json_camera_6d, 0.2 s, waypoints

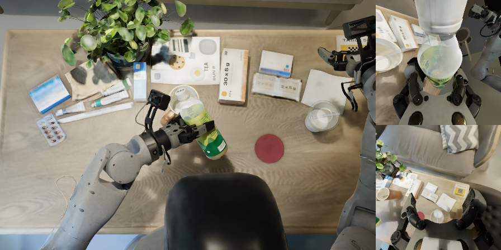R 377 -203 1187, -25 -65 72, 96 -27 8, 121. L 39 -11 1255, 83 -42 36, 48 24 -84, 69. Camera 1469, 0 -20 -98
{"right": {"position": [0.377, -0.203, 1.187], "rotation": [-0.146, -0.706, -0.693, 0.958, -0.275, 0.078], "gripper": 0.121}, "left": {"position": [0.039, -0.011, 1.255], "rotation": [-0.264, -0.877, -0.400, 0.483, 0.239, -0.842], "gripper": 0.069}}

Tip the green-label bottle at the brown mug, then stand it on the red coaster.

{"right": {"position": [0.377, -0.203, 1.187], "rotation": [-0.146, -0.706, -0.693, 0.958, -0.275, 0.078], "gripper": 0.121}, "left": {"position": [0.049, -0.018, 1.254], "rotation": [-0.342, -0.905, -0.253, 0.426, 0.091, -0.900], "gripper": 0.028}}
